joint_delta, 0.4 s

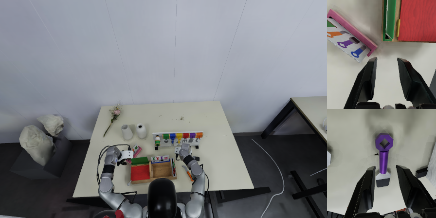R joints -90 -34 81 45 1 47 69, 373 -189 33, 11 -23 -97, 94 -28 17, 29. L joints -96 74 -81 34 -24 4 -85, 319 249 115, 3 -23 -97, -100 -7 -1, 30. Camera -54 -19 1076, 65 0 -76, -4 -100 -3

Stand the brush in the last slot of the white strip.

R530523488554506463467501 L500500500500500500500501
